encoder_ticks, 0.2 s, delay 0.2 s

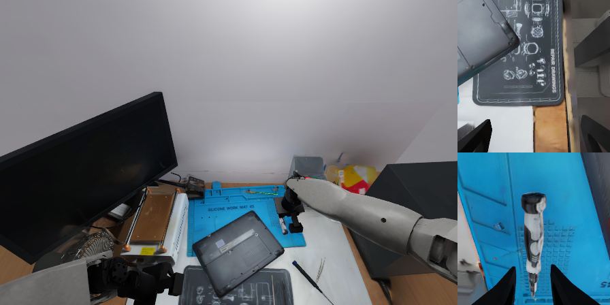R joints -52 -35 83 69 64 46 45, 619 -171 61, 8 1 -100, -10 100 0, 32. L joints 33 76 -79 -120 18 21 34, 310 207 167, 0 -50 -87, -100 1 0, 81. Torso joints -176. Base. Camera 157 61 875, 71 -1 -71, 0 -100 2
1460,1655,2995,2836,2778,2570,2560,32,2426,2908,1147,677,2254,2290,2432,81,-176,0,0,2048

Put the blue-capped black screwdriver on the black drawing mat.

1458,1653,2995,2842,2780,2570,2555,33,2426,2908,1147,677,2254,2290,2432,82,-176,0,0,2048
